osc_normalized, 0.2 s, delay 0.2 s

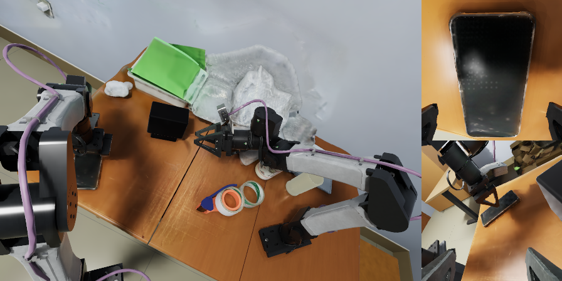R 299 -15 196, 26 93 -27, 72 -37 -58, 57. L 346 286 61, 0 0 -100, -16 -99 0, 90. Camera 12 201 711, 44 -39 -81, -24 -92 32

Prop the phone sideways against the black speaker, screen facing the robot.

[0.000, 0.000, 0.000, 0.000, 0.000, 0.000, -0.25, 0.006, -0.002, -0.049, 0.000, 0.000, 0.000, -1.00]
